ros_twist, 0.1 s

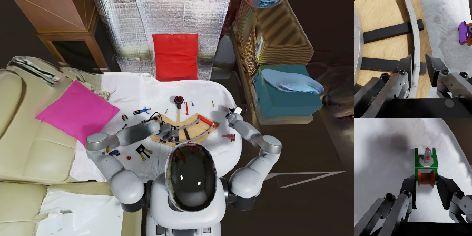R 647 -422 33, 52 -17 -84, -44 -89 -9, 30. L 426 21 101, 1 -57 -82, -100 -3 1, 23. Camera -80 34 1396, 47 -1 -88, -2 -100 -1

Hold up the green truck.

right_twist: {linear: {x: -0.005, y: 0.001, z: -0.017}, angular: {x: 0.00, y: 0.00, z: 0.00}}
right_gripper: {position: 0.000}
left_twist: {linear: {x: 0.000, y: 0.000, z: 0.000}, angular: {x: 0.00, y: 0.00, z: 0.00}}
left_gripper: {position: 0.023}
